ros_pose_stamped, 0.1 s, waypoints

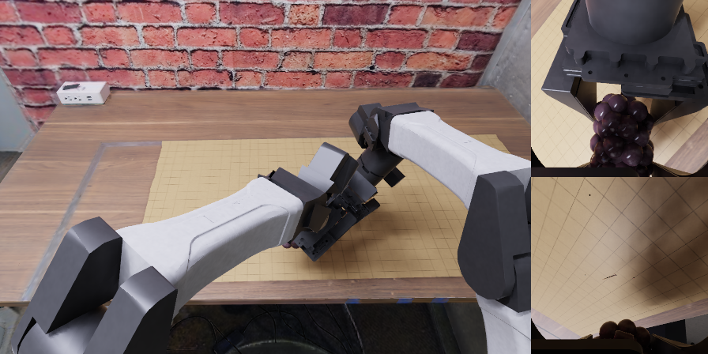R 413 -61 100, 2 43 -90, -76 -58 -29, 62. L 374 -17 103, 55 -20 -81, -70 -65 -31, 61. Camera 7 45 641, 69 -1 -72, -2 -100 -1
right_pose: {position: {x: 0.4134, y: -0.0605, z: 0.1004}, orientation: {x: -0.886, y: 0.408, z: 0.083, w: 0.205}}
right_gripper: {position: 0.0616}
left_pose: {position: {x: 0.3743, y: -0.0174, z: 0.1027}, orientation: {x: -0.856, y: 0.417, z: -0.304, w: 0.030}}
left_gripper: {position: 0.0609}

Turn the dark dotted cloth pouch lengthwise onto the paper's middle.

right_pose: {position: {x: 0.4523, y: -0.0959, z: 0.0960}, orientation: {x: -0.802, y: 0.555, z: 0.048, w: 0.215}}
right_gripper: {position: 0.0210}
left_pose: {position: {x: 0.4287, y: -0.0464, z: 0.0961}, orientation: {x: -0.769, y: 0.561, z: -0.305, w: -0.028}}
left_gripper: {position: 0.0203}
